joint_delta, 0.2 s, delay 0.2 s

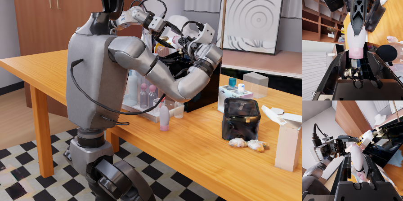R joints -45 -38 -13 -2 92 71 21, 308 -44 275, 30 95 4, 74 -21 -64, 26. L joints -82 63 -41 -31 -16 41 -46, 320 3 274, 53 -68 -50, -59 12 -80, 50. Camera -593 -972 530, 59 73 -35, 78 -63 1

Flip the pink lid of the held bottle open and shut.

R501500495499502493496486 L493505513488491515500499
